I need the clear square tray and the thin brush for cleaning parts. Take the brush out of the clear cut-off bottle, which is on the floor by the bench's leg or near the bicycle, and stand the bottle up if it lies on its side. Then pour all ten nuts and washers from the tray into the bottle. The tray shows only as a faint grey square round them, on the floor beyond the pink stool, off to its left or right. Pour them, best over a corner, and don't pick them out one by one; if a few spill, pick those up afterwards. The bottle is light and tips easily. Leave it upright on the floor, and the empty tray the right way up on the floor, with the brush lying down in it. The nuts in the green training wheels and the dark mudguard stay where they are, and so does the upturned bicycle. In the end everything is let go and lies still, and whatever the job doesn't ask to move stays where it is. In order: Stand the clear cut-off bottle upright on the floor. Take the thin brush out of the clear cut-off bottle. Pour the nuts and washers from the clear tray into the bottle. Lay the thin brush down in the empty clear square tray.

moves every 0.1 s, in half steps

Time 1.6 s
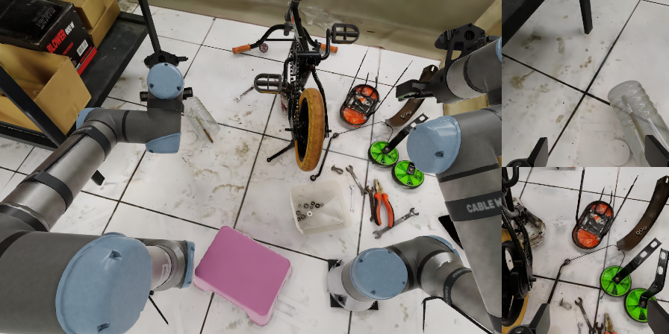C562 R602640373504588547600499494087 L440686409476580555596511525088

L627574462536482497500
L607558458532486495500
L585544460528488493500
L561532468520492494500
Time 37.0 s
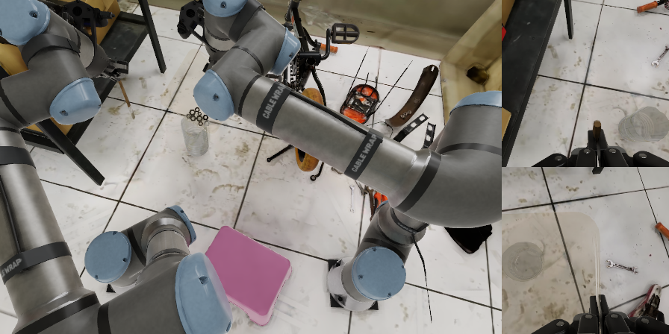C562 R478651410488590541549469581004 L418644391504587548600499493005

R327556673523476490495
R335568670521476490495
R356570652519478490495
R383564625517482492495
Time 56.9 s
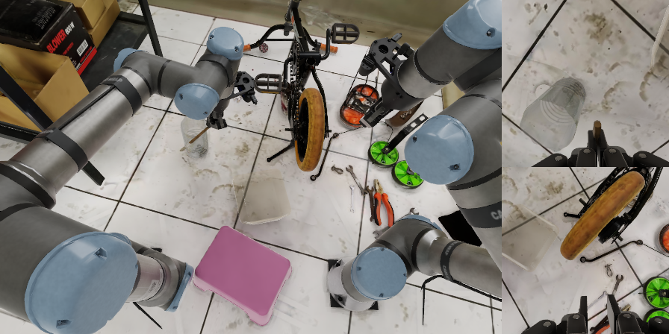C562 R568641357488597522571493570021 L476686382477597506537514408005

L650594412485586550496
L648590402489586551496
L656596387491594555496
L659598373493598557496
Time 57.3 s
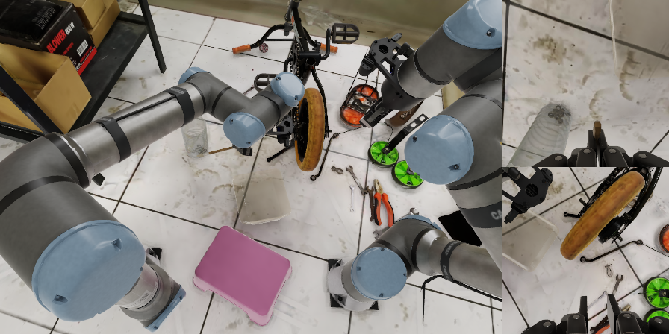C562 R568641357488597522571493570021 L494697371460591512498513401005

L654594363497598557496
L642588362499594554496
L626580364503586550496
L609570373504576544496
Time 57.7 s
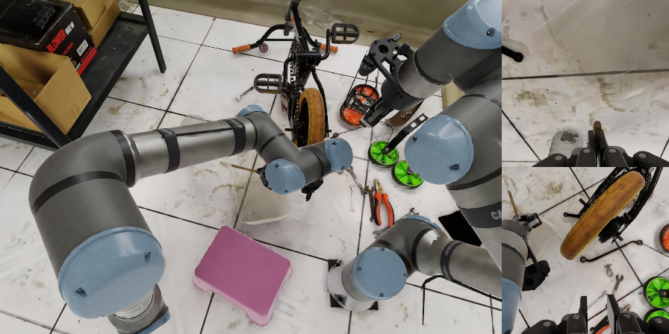C562 R568641357488597522571493570021 L511708355449580530458507410005

L590560387504566538496
L570548407505552530496
L550534433504538522496
L532522457503524514496
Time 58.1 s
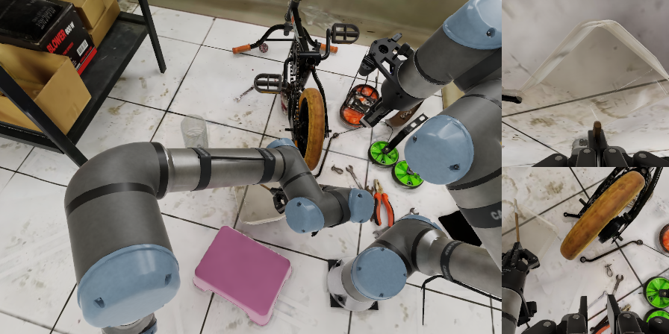C562 R568641357488597522571493570021 L521714343447573543437501422005

L518512474501514508496
L509506487500508504496
L505502493
hold
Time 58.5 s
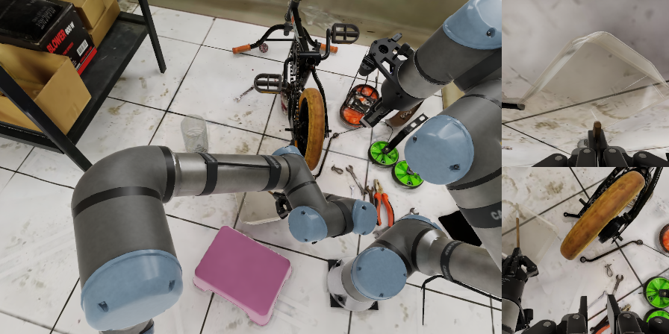C562 R568641357488597522571493570021 L522715341447571546434500425005

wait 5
L500512500
L500524500
L500536500
L498544498
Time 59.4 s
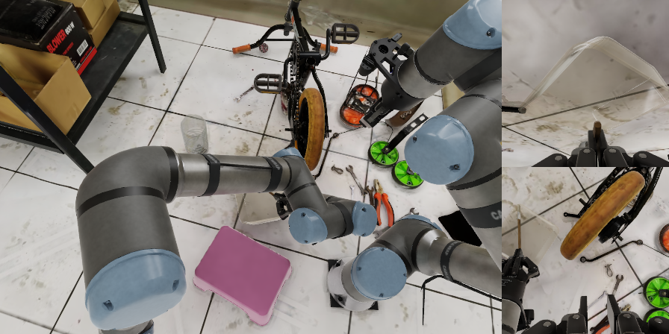C562 R568641357488597522571493570021 L523717341448571546434500425005

L498548498
L498548498
L498546498
L498538498
